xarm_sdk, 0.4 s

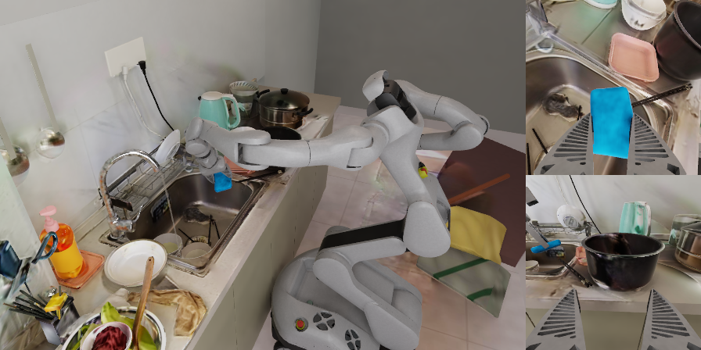R 278 -255 75, 92 2 -38, 3 -100 1, 119. L 580 50 61, 1 -53 -85, -86 -43 26, 65. Camera -83 1236 1000, 31 -77 -56, -93 -37 0
right.set_servo_cartesian([277.6, -254.7, 74.8, 179.1, -67.7, 2.3])
right.set_gripper_position(841)
left.set_servo_cartesian([579.8, 50.3, 61.0, 163.0, -27.6, -55.5])
left.set_gripper_position(460)

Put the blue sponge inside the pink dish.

right.set_gripper_position(840)
left.set_servo_cartesian([581.0, 17.8, 81.8, 162.1, -27.0, -40.7])
left.set_gripper_position(426)
